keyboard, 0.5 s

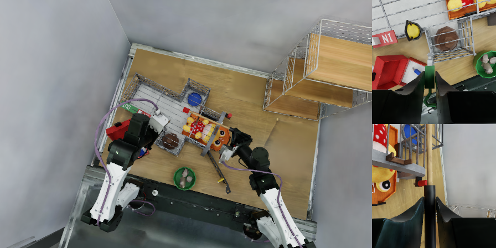R 219 911 144, -51 38 78, 25 -80 55, 18. L -136 867 122, 33 85 41, 76 2 -65, 15. Camera 1117, 0 98 19, 100 0 0

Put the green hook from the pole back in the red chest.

R> a41 r4 w3 k18 e2 j6 x18 L> a41 f9 s2 i1 q19 x15
